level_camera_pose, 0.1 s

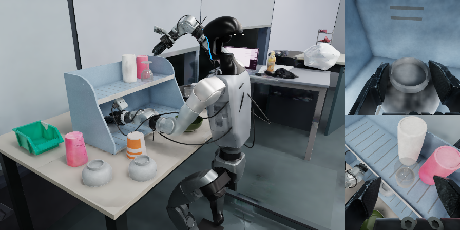R -88 184 1256, -76 65 -10, -13 0 99, 76. L -296 445 1071, -91 15 38, 38 0 92, 56. Camera 528, 0 37 93, 100 0 0
R478546564424565490487500599076 L426611518409515538538500592056

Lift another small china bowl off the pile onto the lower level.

L427612519410516540540501591038
